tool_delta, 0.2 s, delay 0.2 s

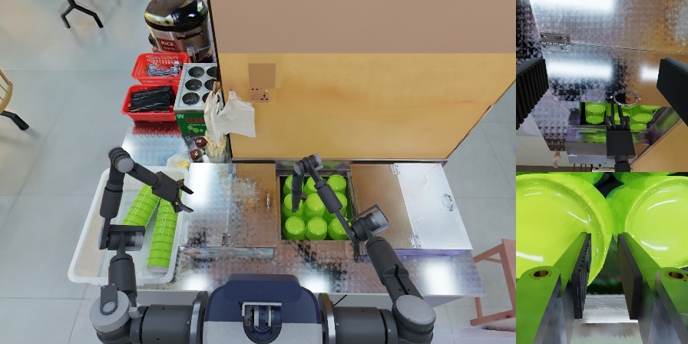R 157 1345 654, 2 100 -3, -1 -3 -100, 19. L -284 1098 562, 47 88 4, -9 0 100, 74. Camera 1390, -1 84 54, 100 1 0

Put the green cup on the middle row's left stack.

R501500498499500500503 L501500502500500500501
